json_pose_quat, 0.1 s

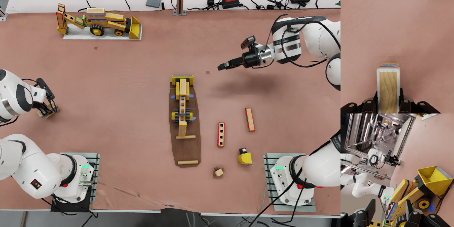R 475 -193 181, -22 97 -12, 35 -4 -94, 53. L 305 706 48, -4 3 -100, -76 -65 1, 32. Camera -49 27 1057, 31 3 -95, 0 -100 -3
{"right": {"position": [0.475, -0.193, 0.181], "rotation": [0.661, -0.719, -0.209, -0.038], "gripper": 0.053}, "left": {"position": [0.305, 0.706, 0.048], "rotation": [0.007, -0.909, 0.417, 0.023], "gripper": 0.032}}

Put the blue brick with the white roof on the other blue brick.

{"right": {"position": [0.475, -0.194, 0.181]}, "left": {"position": [0.341, 0.662, 0.074], "rotation": [0.001, -0.924, 0.381, 0.002], "gripper": 0.000}}
